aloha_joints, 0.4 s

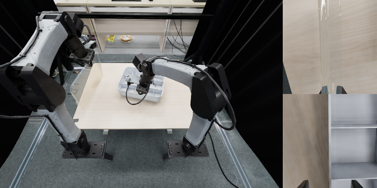R joints 36 105 83 -55 -6 -41, 307 -23 116, 11 22 -97, 97 -22 7, 34. L joints -2 107 116 -85 0 9, 390 257 249, 25 -1 -97, -18 -98 -4, 8. Camera -83 -15 647, 57 -2 -82, -1 -100 1
[-0.030, 1.866, 2.032, -1.483, 0.004, 0.156, 0.08, 0.634, 1.836, 1.453, -0.962, -0.108, -0.714, 0.35]

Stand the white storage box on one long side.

[-0.030, 1.867, 2.033, -1.483, 0.004, 0.155, 0.00, 0.643, 1.871, 1.436, -0.901, -0.110, -0.697, 0.35]
